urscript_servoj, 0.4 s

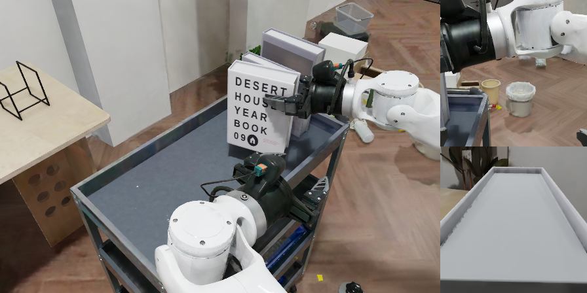R joints -57 -70 56 -96 37 32 -15, 632 -20 228, 91 38 -19, 39 -92 1, 47. L joints 53 -31 -56 -85 -55 7 -75, 430 142 239, 5 -98 -18, -100 -5 0, 77. Camera 219 536 678, 53 -52 -67, -69 -72 0
servoj([-0.9926, -1.2304, 0.9828, -1.6723, 0.6475, 0.5639, -0.2685]) # right
rq_move(100) # right
servoj([0.9332, -0.5392, -0.9823, -1.4912, -0.9514, 0.1166, -1.3075]) # left
rq_move(1) # left

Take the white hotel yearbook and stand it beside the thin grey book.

servoj([-0.9580, -1.4958, 0.9396, -1.4076, 0.5101, 0.4406, -0.5831]) # right
rq_move(245) # right
servoj([0.9087, -0.5190, -0.9362, -1.4921, -0.9786, 0.0976, -1.2946]) # left
rq_move(0) # left
